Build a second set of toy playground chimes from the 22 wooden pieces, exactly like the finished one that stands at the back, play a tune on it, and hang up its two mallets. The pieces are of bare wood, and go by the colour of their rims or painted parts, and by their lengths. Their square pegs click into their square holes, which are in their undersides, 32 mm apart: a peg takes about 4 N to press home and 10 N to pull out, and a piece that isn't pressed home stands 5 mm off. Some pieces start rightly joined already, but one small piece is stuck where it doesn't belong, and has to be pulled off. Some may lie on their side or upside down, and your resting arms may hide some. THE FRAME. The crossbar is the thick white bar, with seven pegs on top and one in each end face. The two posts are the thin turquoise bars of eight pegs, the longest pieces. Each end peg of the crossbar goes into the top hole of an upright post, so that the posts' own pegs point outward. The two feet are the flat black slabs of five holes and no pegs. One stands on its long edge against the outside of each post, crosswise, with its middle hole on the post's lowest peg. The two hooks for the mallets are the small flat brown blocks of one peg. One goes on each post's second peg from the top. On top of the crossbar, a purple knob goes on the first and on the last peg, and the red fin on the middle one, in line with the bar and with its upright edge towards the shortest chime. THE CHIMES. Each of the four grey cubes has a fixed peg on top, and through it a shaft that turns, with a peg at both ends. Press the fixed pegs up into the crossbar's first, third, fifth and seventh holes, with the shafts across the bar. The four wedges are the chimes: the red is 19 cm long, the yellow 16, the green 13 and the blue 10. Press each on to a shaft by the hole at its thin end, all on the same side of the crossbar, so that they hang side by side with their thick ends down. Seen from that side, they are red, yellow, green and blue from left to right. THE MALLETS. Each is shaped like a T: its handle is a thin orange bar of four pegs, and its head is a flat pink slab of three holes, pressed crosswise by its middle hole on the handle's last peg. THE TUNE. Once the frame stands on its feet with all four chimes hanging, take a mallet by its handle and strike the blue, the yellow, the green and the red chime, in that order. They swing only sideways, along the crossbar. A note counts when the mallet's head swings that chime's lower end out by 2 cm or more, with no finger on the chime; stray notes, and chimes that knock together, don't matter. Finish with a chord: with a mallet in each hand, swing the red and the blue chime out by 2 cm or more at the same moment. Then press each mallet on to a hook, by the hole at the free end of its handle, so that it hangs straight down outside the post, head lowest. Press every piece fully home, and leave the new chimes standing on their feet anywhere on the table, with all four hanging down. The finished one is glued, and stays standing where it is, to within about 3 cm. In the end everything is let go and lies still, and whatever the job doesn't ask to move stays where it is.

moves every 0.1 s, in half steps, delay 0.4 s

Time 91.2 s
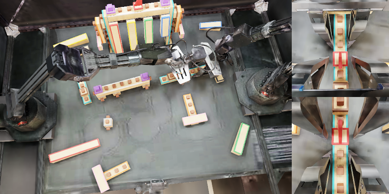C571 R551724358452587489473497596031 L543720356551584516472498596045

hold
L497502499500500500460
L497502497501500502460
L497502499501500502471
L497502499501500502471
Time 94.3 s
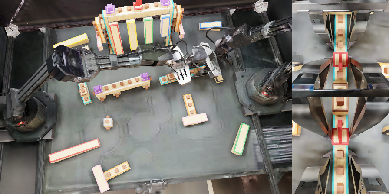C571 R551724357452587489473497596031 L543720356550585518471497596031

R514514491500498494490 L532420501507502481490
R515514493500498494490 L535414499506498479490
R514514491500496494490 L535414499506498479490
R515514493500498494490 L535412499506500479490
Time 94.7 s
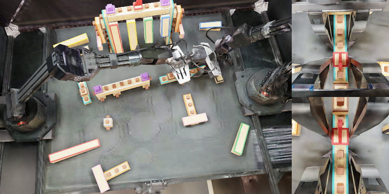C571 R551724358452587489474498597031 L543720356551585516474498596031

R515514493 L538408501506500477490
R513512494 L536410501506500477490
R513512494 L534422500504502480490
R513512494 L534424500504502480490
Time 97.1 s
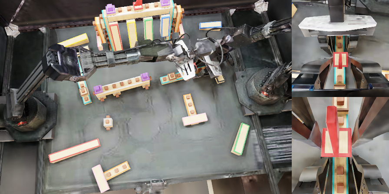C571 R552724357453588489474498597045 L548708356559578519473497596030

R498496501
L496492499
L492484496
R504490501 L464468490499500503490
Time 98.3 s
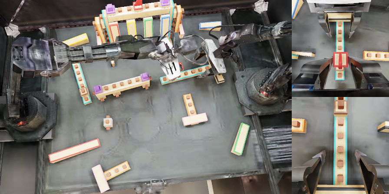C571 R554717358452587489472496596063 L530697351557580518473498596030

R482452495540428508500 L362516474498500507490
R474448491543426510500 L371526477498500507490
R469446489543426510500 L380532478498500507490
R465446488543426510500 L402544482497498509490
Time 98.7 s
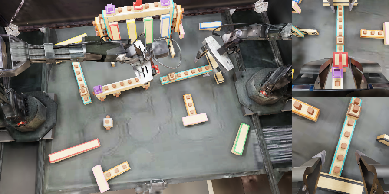C571 R557712357453588489444481580063 L506692345556581517473498596030

R464446486541426510500 L421554487497498509490
R462446487541426512500 L454560493496500508490
R460444485541428512500 L477564499498500507490
R457446484543428512500 L490552503498498507490
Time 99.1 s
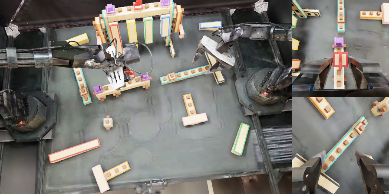C571 R554705356454588489417462541063 L484693340555581517473499596030

R455446484543426512500 L494544502499498509490
R455448484543426512500 L494536502499500509490
R455448484541428512500 L494534502497500509490
R458450486541428512500 L494532500497500509490
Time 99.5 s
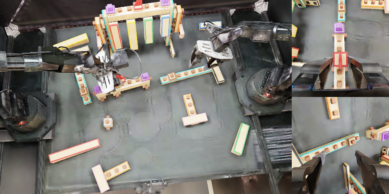C571 R549697353454588489412453490063 L477698339555582517472499596030

R458452486541428512500 L494532500497500509490
R462458487541428512500 L496522501
R465462488541430510500 L496514501
R469466493536438510500 L499506503
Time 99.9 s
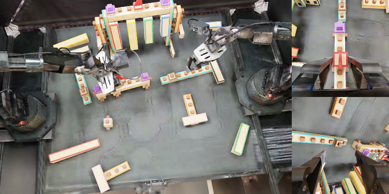C571 R542689349454588489432457441063 L477699339555582517472499596030

R474472496532444509500
R477476499526454509500
R479478498521460508500
R483484499514476506500
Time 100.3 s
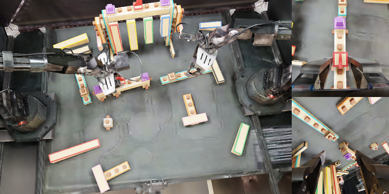C571 R537684346454588490469473409063 L476702339552584516472499596030

R484486501506490505500
R486486502
R486488502
R485486505
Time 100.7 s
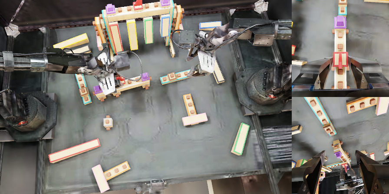C571 R535682345454588490497487401063 L476703339552584516472499596030

R485488505
R489490504
R494494502
R496496501
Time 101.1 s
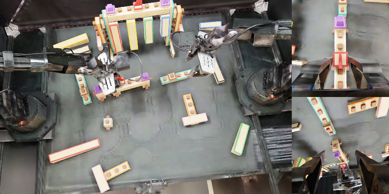C571 R535681345454588489500488401063 L476703339552584516472499596030

hold
hold
hold
L501508497
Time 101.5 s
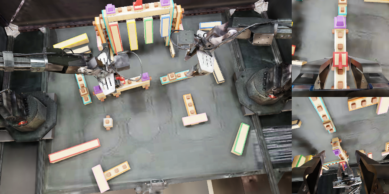C571 R534680345453588489500488401063 L476703339552584516472499596030

L501514497
L501514497
L499514498
L497514497
L499510496
L499506498
L499506498
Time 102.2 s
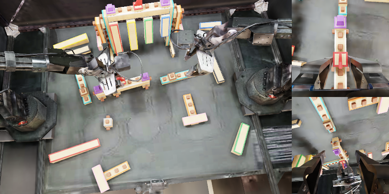C571 R534680345453587489500488401063 L477704339552584516472499596031

L499504496
hold
L499504496
L499502498
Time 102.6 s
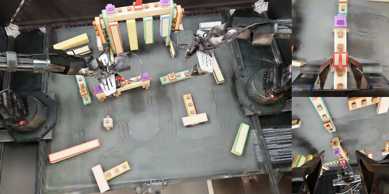C571 R533680345453587489500488401063 L477705339552584516472499596031

hold
L497502499
L501502497
L500504500
L500506500
L499508498
L500510500
L499508498
L499504498
hold
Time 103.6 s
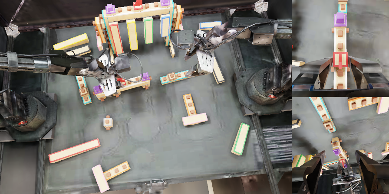C571 R533680345453587489500488401063 L477706339552584516472499596031

hold
L497508499
L497512499
L494518500501500502490
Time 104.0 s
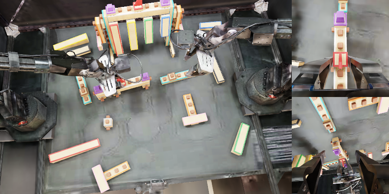C571 R533680345453587489500488401063 L477707339552584516472499596031

L494518500499500504490
L491516497498500507490
L489514497498500507490
L487516498498500507490
L489516497498504507490
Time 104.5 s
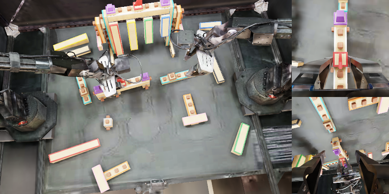C571 R533680345453587489500488401063 L477708339552584517472499596031

L488516495498508507490
L489516497498498507490
L489516497498488507490
L489516497500494506490
L489516497498502507490
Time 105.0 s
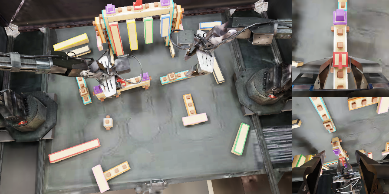C571 R533680345453587489500488401063 L476708339552584516473499596031

L489514497497504505490
L489514497497502505490
L491514497
L489516497498500507490
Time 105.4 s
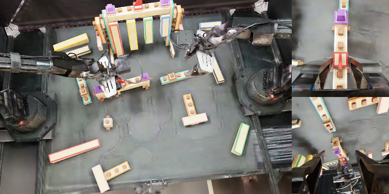C571 R533680345453587489500488401063 L476709339552584517471498596030

L488516495498500507490
L489514499
L491514497
L489514497
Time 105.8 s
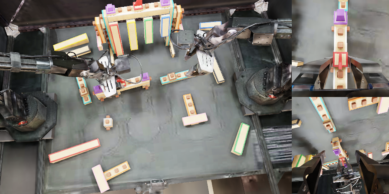C571 R533680345453587489500488401063 L476709339552584517472499596030

L491510499499500504490
L494508500
L496504499499500503490
L500502500500500500490
L497500499500500500535
L497498499501500502535
L497498499498500501529
L499496498500500500510
R475510499503494501500 L491476497
R449516499505486503500 L479458494
R417530496507482502500 L467440496
R396536495507480502500 L460432498
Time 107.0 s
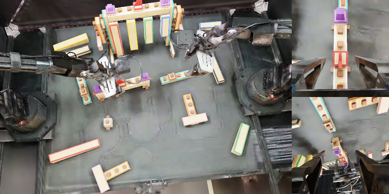C571 R533680345453587489500488401063 L476709339551584516472499596063

R376544490505480503500 L442428516508510504500
R368548493505482503500 L430426536517520507500
R367552489506482505500 L413424558527532513500
R371556488506482505500 L404424569534540515500
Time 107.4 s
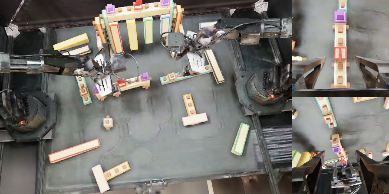C571 R524683346452587489507491401063 L472702338551584516472499596063

R385554487506482505500 L400426575536542516500
R398554488505484503500 L403428578536542516500
R419550488505486503500 L417436572534540515500
R437548486505488503500 L430440566533536513500
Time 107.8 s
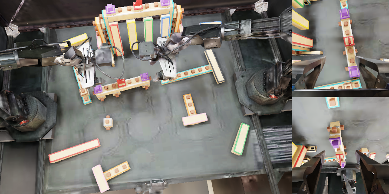C571 R501692345452587487517494402063 L460689344550585518491484598063

R465528488503492503500 L445450553526528509500
R482506491501496504500 L455456545519522507500
R492494494 L475468529511510501500
R496492493 L492480515
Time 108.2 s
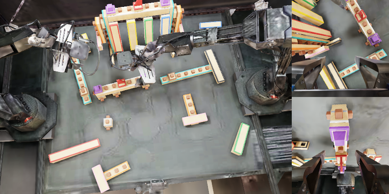C571 R484702344453587485525497403063 L443679356546585524522463590063

R496492495 L502486508
R498492494 L504488505
R498492494 L504490505
R499494496 L504490505
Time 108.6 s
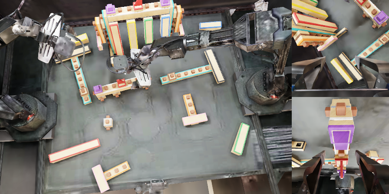C571 R481706343452587485527498404063 L436675362546585527536455582063

R499494496 L502492506
R499494498 L499496504
R500494500
R500496500
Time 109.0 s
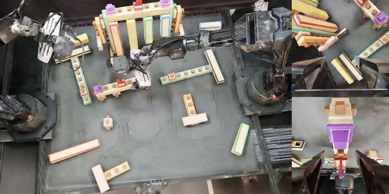C571 R481706343452586485528498404063 L436674362546584527536454581063

R499494503
R500496500
R500496500
R500496500
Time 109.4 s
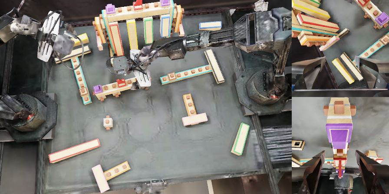C571 R481706342452586485528498404063 L436673362547584528535454581063

hold
hold
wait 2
R496508501
R493516498
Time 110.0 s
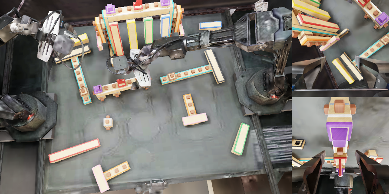C571 R481705342452586485528499404063 L436673362547584528535454582063

R489522497
R486532494
R488536495
R490534495
R492534496
R491532497
R492532494
